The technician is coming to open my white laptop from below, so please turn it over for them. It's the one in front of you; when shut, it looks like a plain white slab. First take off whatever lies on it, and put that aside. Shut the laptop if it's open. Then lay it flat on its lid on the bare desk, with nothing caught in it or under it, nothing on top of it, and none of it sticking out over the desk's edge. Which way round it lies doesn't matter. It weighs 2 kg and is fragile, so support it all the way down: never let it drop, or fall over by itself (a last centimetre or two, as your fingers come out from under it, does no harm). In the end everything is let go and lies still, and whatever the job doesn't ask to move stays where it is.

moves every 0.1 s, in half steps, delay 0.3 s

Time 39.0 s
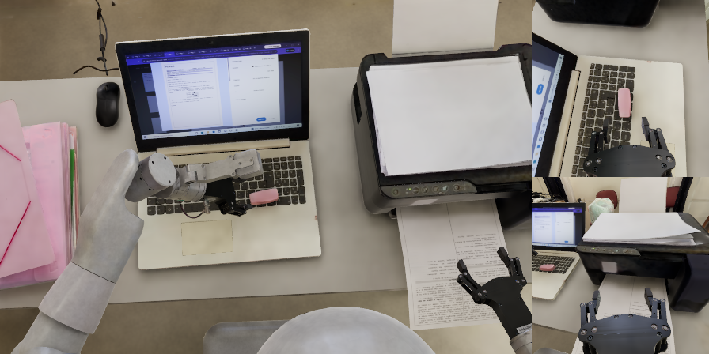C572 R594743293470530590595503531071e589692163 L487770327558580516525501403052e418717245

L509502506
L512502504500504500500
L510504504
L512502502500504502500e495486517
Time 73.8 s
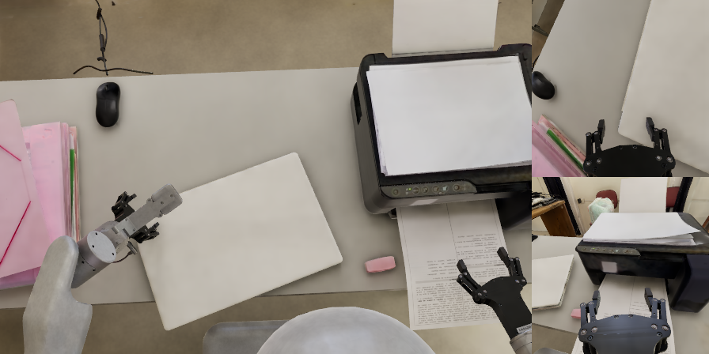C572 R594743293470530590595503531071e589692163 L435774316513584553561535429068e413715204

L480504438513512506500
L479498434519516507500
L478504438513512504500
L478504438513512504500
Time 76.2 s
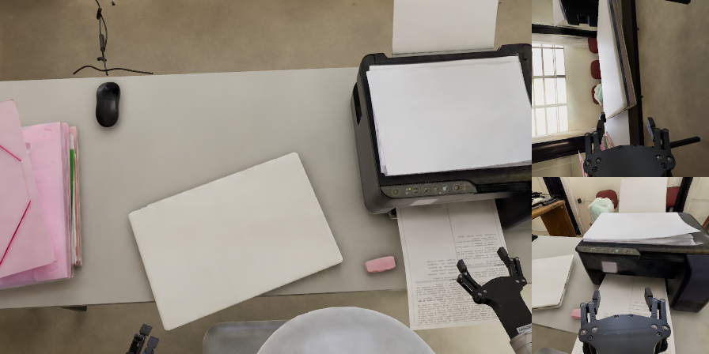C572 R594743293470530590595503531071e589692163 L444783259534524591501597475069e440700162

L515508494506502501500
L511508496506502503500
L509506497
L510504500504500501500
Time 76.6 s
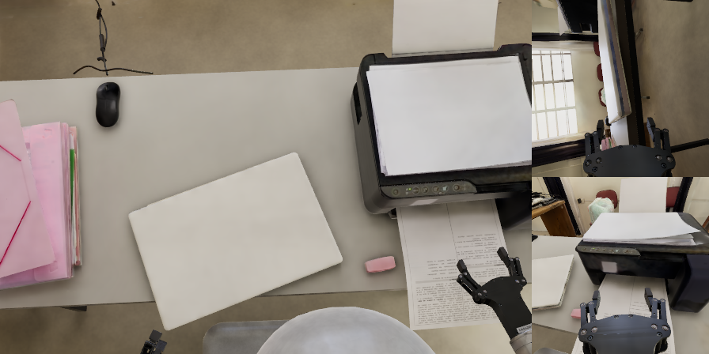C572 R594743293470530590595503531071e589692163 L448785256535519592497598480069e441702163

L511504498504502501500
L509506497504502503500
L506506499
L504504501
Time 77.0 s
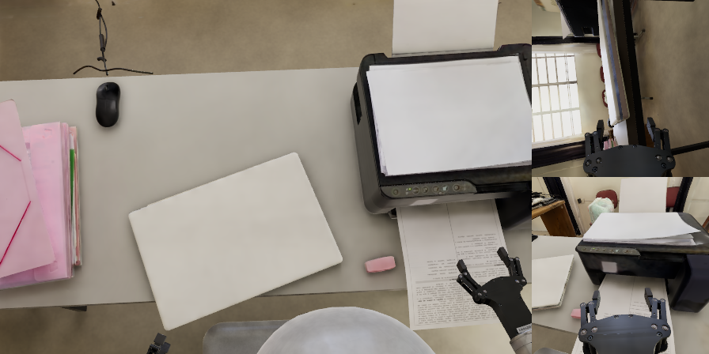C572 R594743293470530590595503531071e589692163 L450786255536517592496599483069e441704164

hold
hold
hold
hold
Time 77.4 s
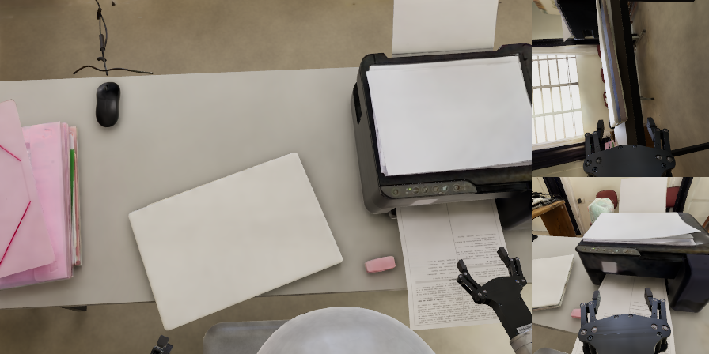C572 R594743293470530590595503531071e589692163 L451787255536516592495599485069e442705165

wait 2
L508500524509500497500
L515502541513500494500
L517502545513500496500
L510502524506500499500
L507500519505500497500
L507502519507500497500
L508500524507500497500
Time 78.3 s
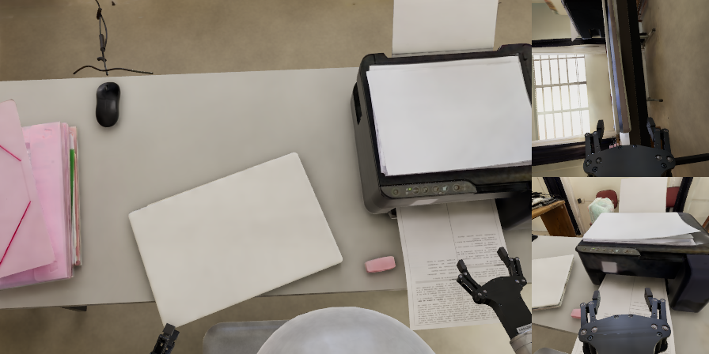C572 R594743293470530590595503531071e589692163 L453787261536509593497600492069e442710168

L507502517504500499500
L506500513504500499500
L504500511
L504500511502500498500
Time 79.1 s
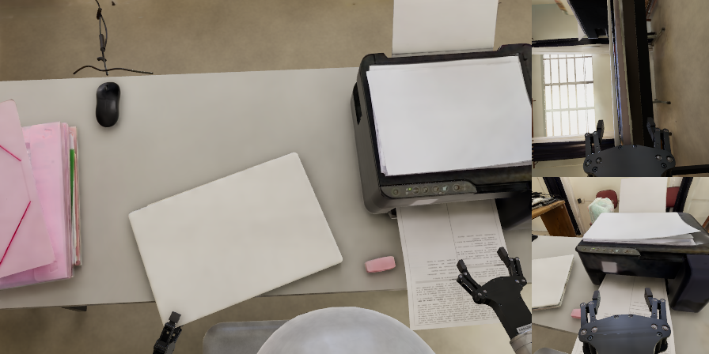C572 R594743293470530590595503531071e589692163 L456787268537502593500600498069e443715173

hold
hold
hold
hold
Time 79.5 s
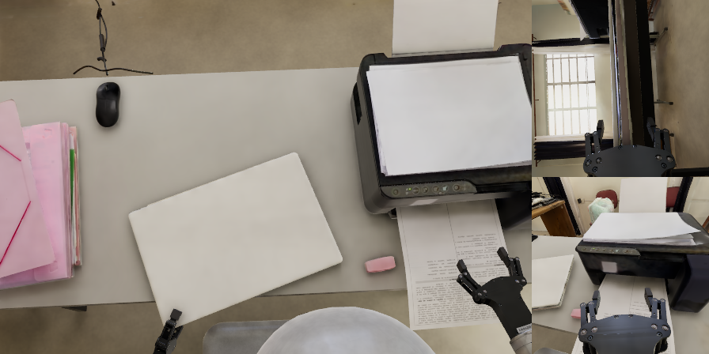C572 R594743293470530590595503531071e589692163 L456787269537500593500600500069e443716175

hold
L500500500500500500460
L500500500500500500460
L500500500500500500460
L500500500500500500461
L500500500500500500473
L500504498498500500478
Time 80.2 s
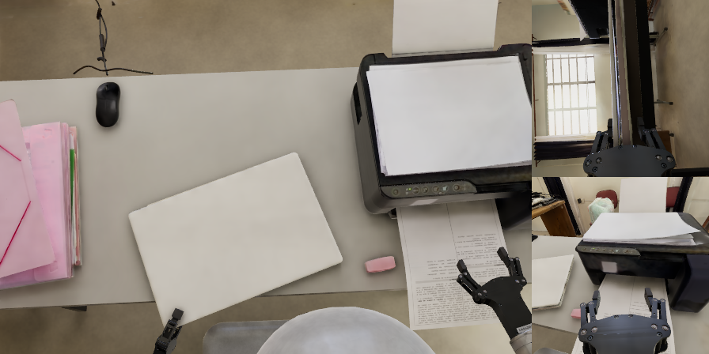C572 R594743293470530590595503531071e589692163 L456787269537500593500600500033e443716175

L500504498498500500478
L500504498498500500478
L498478502488500496490
L495452505477500492490
L492424513475502492476
L489414518473504491476
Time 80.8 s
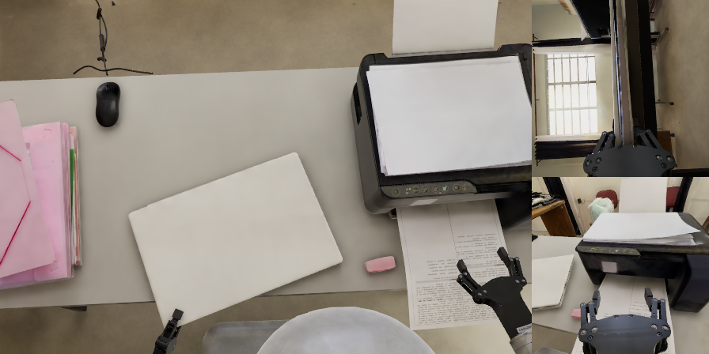C572 R594743293470530590595503531071e589692163 L456787269536502593501600498024e443715173

L483408530471504489476
L482406536469506489490
L478408545471508491490
L477410551471508491490
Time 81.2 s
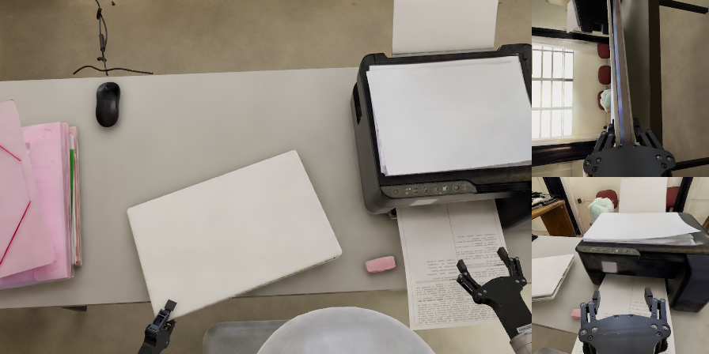C572 R594743293470530590595503531071e589692163 L454775272538521590508596475025e439702164

L476412557471508491490
L477414563471508493490
L479420567471508493490
L480424570471508493490
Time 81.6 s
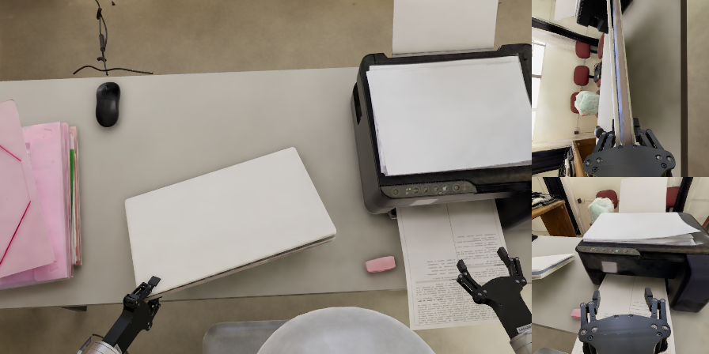C572 R594743293470530590595503531071e589692163 L448759281543540581515585450024e429691163

L484428572470508495490
L486430575470506495490
L490438571471504493490
L492442570471502493490
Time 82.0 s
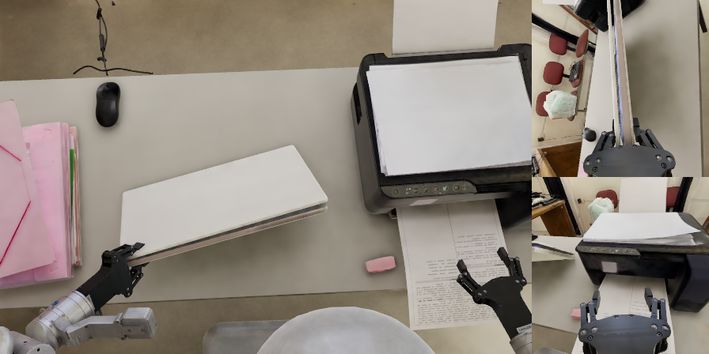C572 R594743293470530590595503531071e589692163 L443745294549556566520567428024e410684175

L497446564471498493490
L500450559471494493490
L502460551471492493490
L501466545473490491490
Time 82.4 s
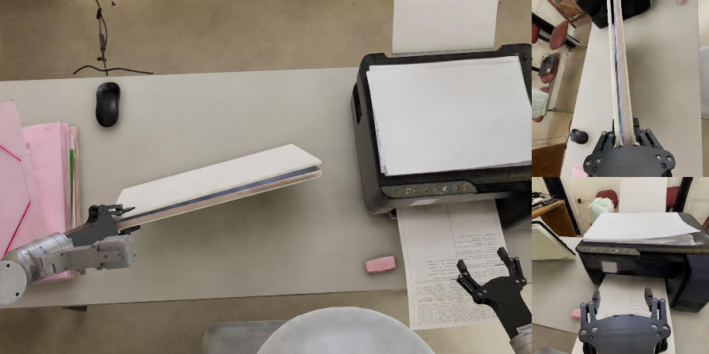C572 R594743293470530590595503531071e589692163 L440735307553568550524544414024e395678196

L503472533473486489490
L504478527473484489490
L503482519475482490490
L504484513476482488490
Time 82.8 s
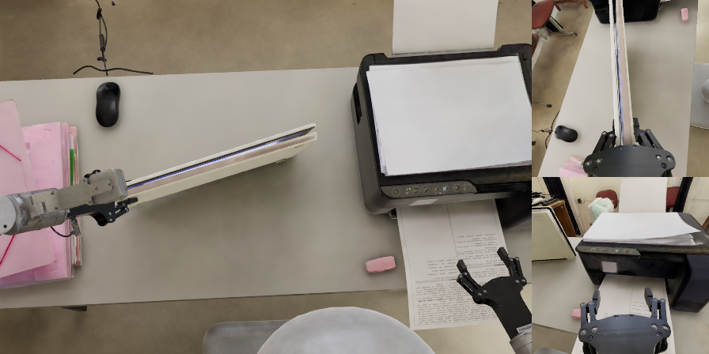C572 R594743293470530590595503531071e589692163 L440729316555575538535520408023e389667214

L503488509487490492490
L503490507
L503492505
L503492505
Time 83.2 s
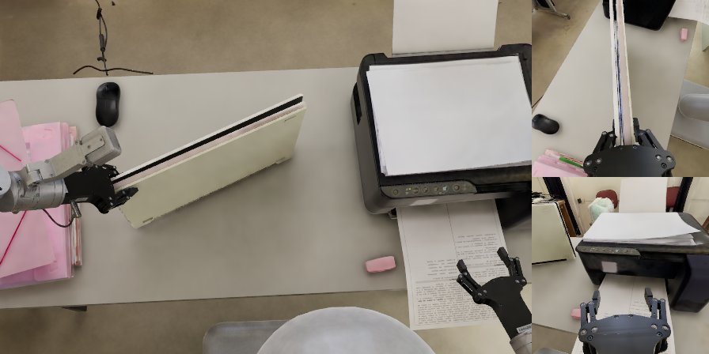C572 R594743293470530590595503531071e589692163 L440727318556577530548500412023e389660222

L503492505
L503492505
L504492503
L504494503
L502496502
hold
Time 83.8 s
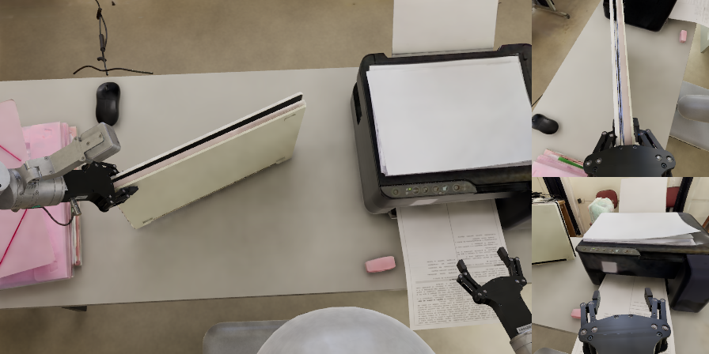C572 R594743293470530590595503531071e589692163 L440727318556577530548499412023e389660223

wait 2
L500500498491488494490
L501502494480478488490
L500508488476474486490
L499514484476474484490
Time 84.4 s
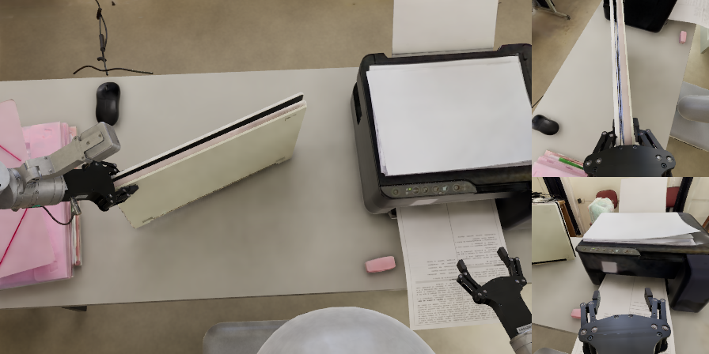C572 R594743293470530590595503531071e589692163 L440726319557577530548499412023e389660223

L498520475479474482490
L499522469479472482490
L502524466479472482490
L504526464481472483490
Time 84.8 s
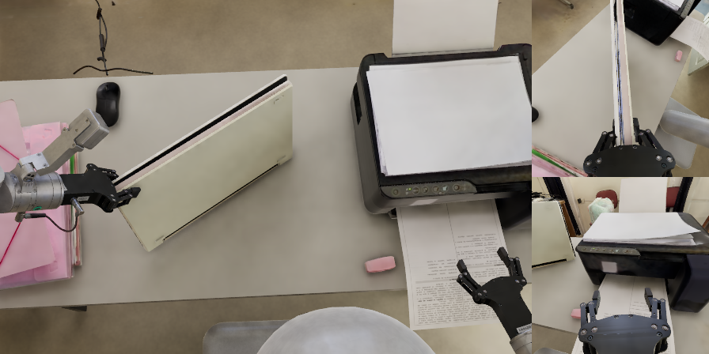C572 R594743293470530590595503531071e589692163 L441726317560575529561481423023e389660222

L507528461483472481490
L509530457483472479490
L512532451484472477490
L517534448486472477490
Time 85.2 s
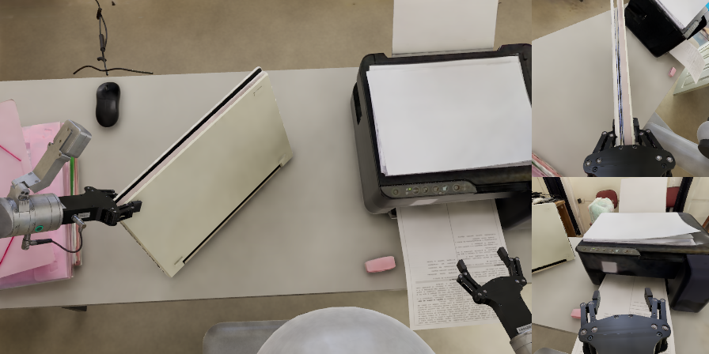C572 R594743293470530590595503531071e589692163 L442731310564570532572460444023e390668212

L521538447486472475490
L523540445488472474490e538536427
L528542442488474474490e543528426
L530544442488474474490
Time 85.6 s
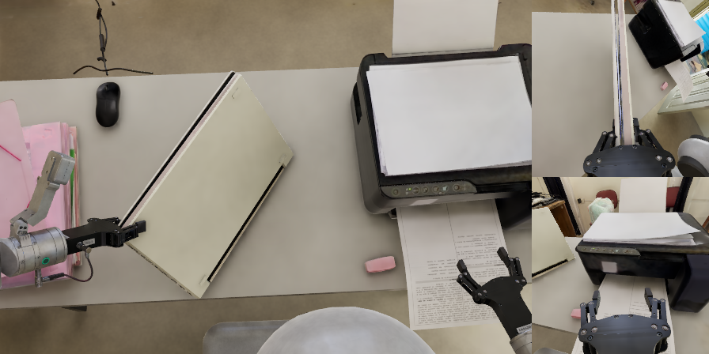C572 R594743293470530590595503531071e589692163 L444736302567563540575444464023e395679198

L534546443490474472490
L536548443491474470490
L527530462493486483490
L528532464495488481490
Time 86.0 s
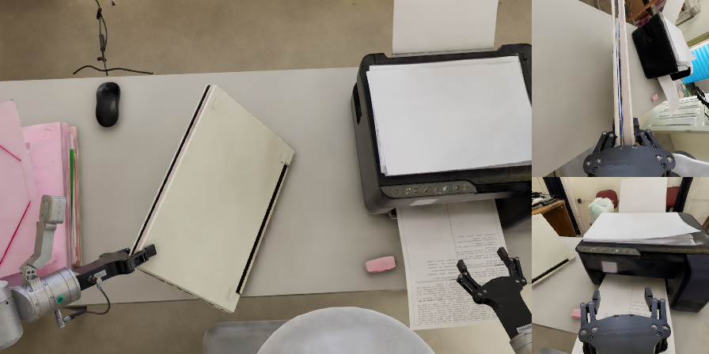C572 R594743293470530590595503531071e589692163 L448744292568553550568429483023e404686184

L535544457496482475490
L531536461495486479490
L533538463497488479490
L537548460498484475490
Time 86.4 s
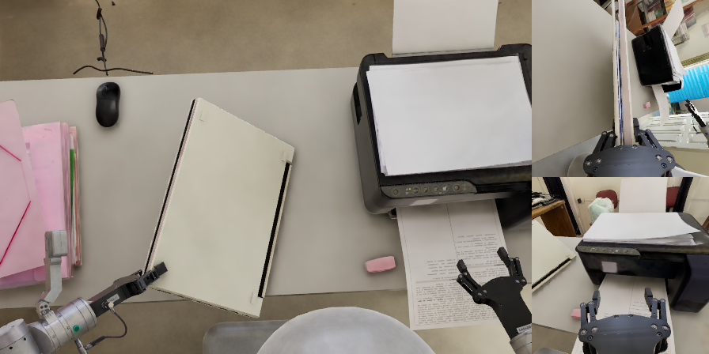C572 R594743293470530590595503531071e589692163 L452751285567544559558419494023e412689175

L534538467495488479490
L533540471498490477490
L536552467501486472490
L533542471500488478490
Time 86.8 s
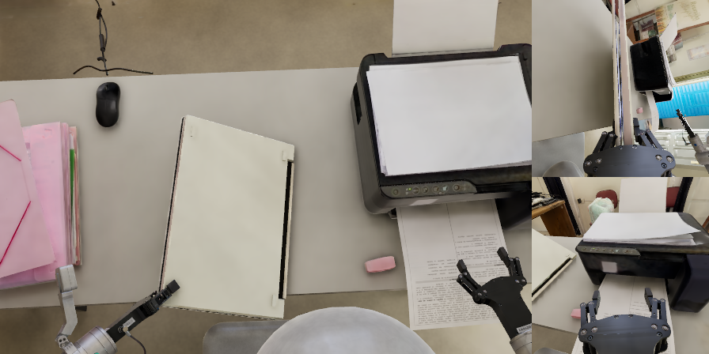C572 R594743293470530590595503531071e589692163 L457759279566535567546411501023e420693169

L532544477500492478490
L533556475501492472490
L530548479500494476490e537546512
L525542484501496480490e530544515
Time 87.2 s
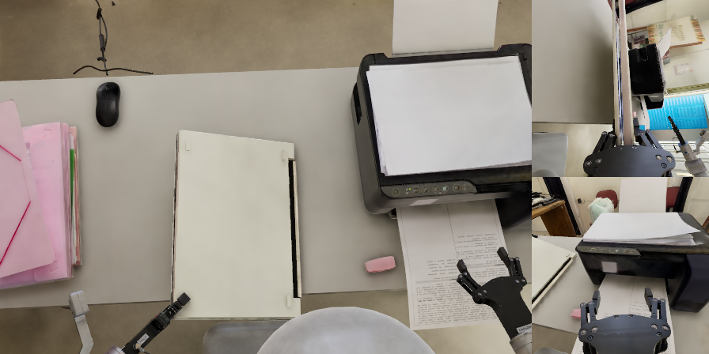C572 R594743293470530590595503531071e589692163 L461767275564525573533406504023e425697168

L521540485501498480490
L520536487501498482490
L518528491500500486490
L518522491500502488490
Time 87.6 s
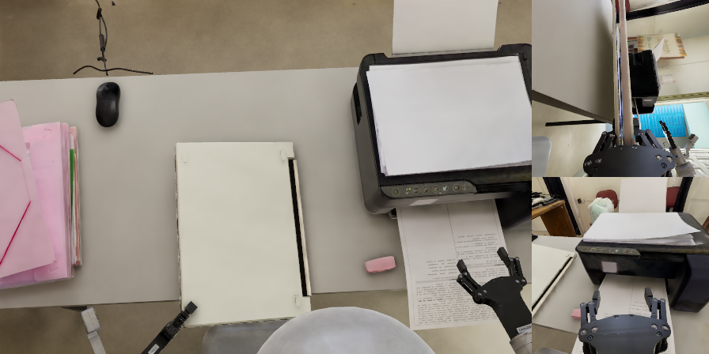C572 R594743293470530590595503531071e589692163 L464776272562514577518402503023e431706171

L515520492500502490490
L515518492500502490490
L515514492499504492490
L515512492499504492490
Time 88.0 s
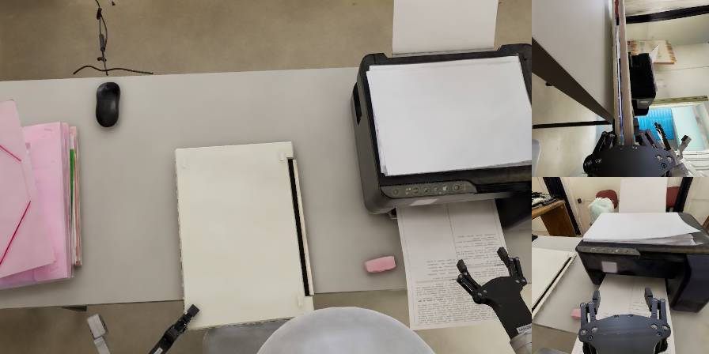C572 R594743293470530590595503531071e589692163 L464782271561506579509400501023e433713175

L516512490499504494490
L516512490499502494490
L516512490499502494490
L516508490499504494490
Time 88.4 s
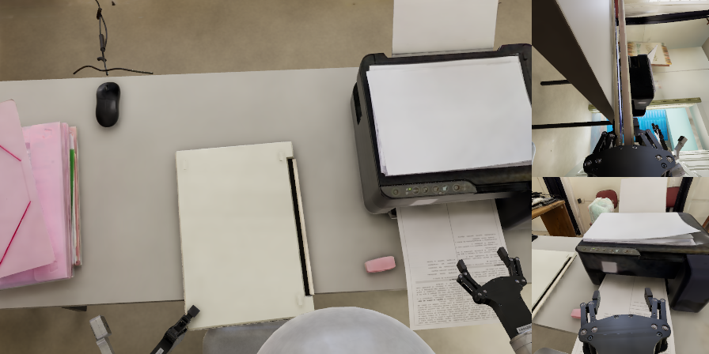C572 R594743293470530590595503531071e589692163 L464785271561502579503400500023e434716179

L515504492e491500507
L515502492e489496502
L516502490
L514502490
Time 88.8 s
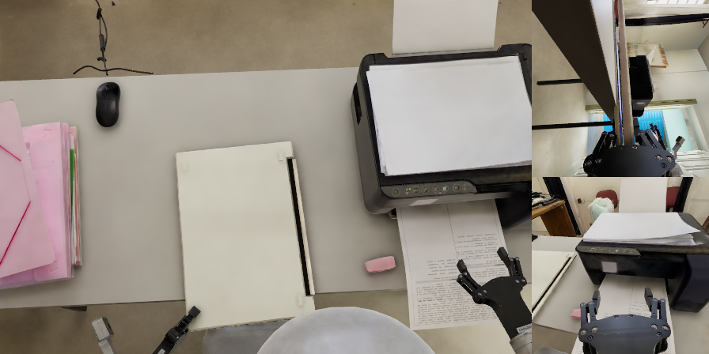C572 R594743293470530590595503531071e589692163 L465786271560500580501400500023e435718181

L514502490
L513502492
L509502493
L505502495
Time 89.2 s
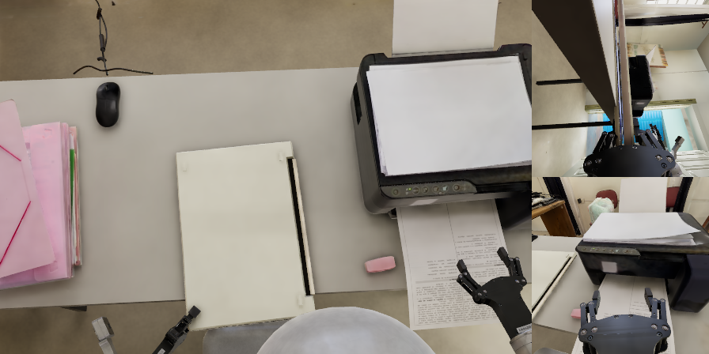C572 R594743293470530590595503531071e589692163 L465786271560500580500400499023e434718181

L503502496
L503502496
hold
L500502498500500500540
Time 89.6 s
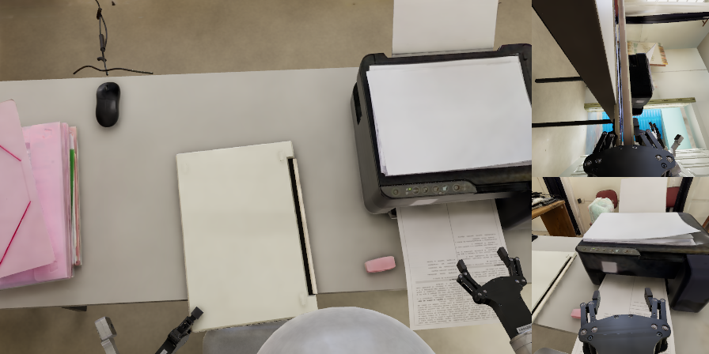C572 R594743293470530590595503531071e589692163 L466786270562500579500400500023e434718181

L500502498500500500540
L498502500500498502540
L496502501500498502521
L496500501500500500508
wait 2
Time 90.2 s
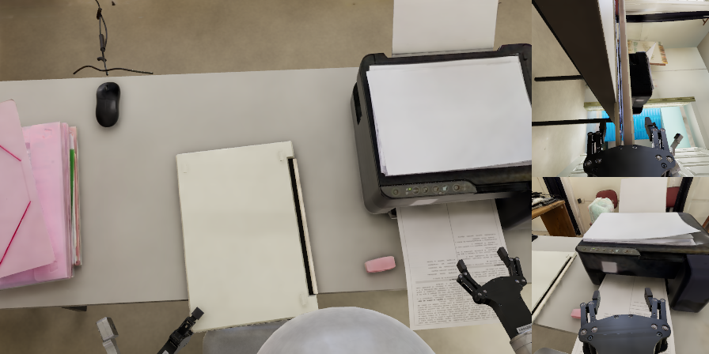C572 R594743293470530590595503531071e589692163 L467787269562500578499400500062e434718181

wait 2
L488498488495500505500
L480496476491500507500
L481496468491500507500
L486498473493500505500
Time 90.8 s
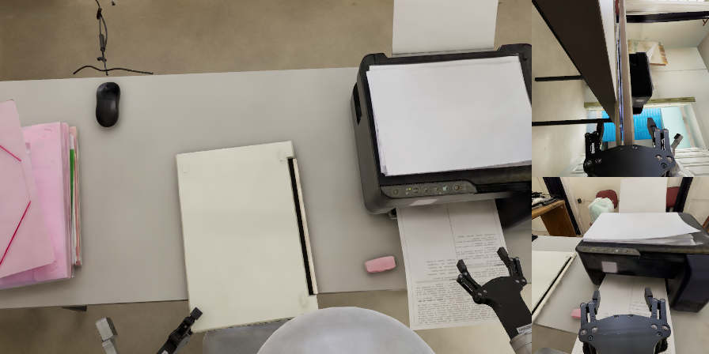C572 R594743293470530590595503531071e589692163 L466786269562500579500400501069e433717180

L489498480495500503500
L490498484495500503500
L492498487
L494500487496500501500
